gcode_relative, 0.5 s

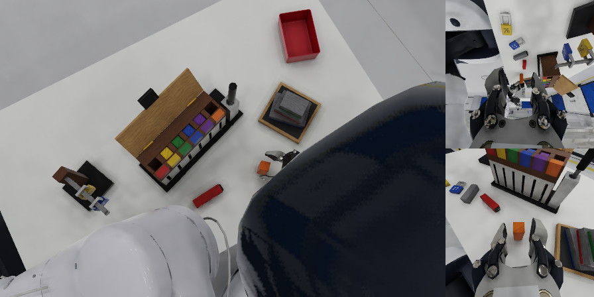R 323 -91 79, 68 63 -38, 69 -73 3, 45. L 320 305 200, 0 -37 -93, 100 0 0, 46. Camera 260 71 1023, 16 -10 -98, -54 -84 0

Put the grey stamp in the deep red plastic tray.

T1 G91 G1 X-1.3 Y7.4 Z41.8 A-0.7 B0.7 C-0.9 S45.6
T2 G91 G1 X0.0 Y0.0 Z0.0 A0.0 B0.0 C0.0 S45.9
